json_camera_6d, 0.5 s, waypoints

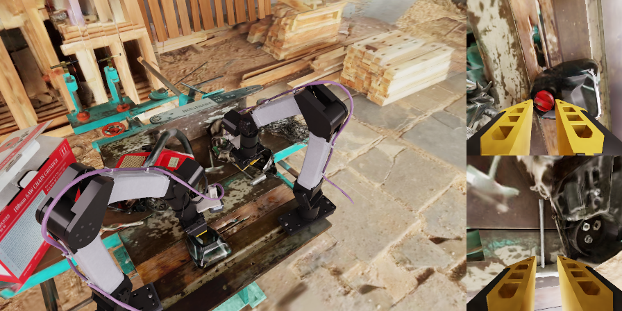R 51 32 1148, -1 58 82, 78 -51 36, 25. L -102 210 938, 30 63 72, 40 60 -69, 26. Camera 837, 0 -75 -66
{"right": {"position": [0.051, 0.032, 1.148], "rotation": [-0.625, -0.641, 0.446, 0.781, -0.508, 0.364], "gripper": 0.025}, "left": {"position": [-0.102, 0.210, 0.938], "rotation": [0.864, -0.498, 0.071, 0.401, 0.598, -0.694], "gripper": 0.026}}

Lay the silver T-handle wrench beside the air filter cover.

{"right": {"position": [0.050, 0.040, 1.158], "rotation": [-0.589, -0.658, 0.469, 0.808, -0.486, 0.333], "gripper": 0.024}, "left": {"position": [-0.097, 0.212, 0.946], "rotation": [0.861, -0.506, 0.058, 0.399, 0.600, -0.693], "gripper": 0.000}}
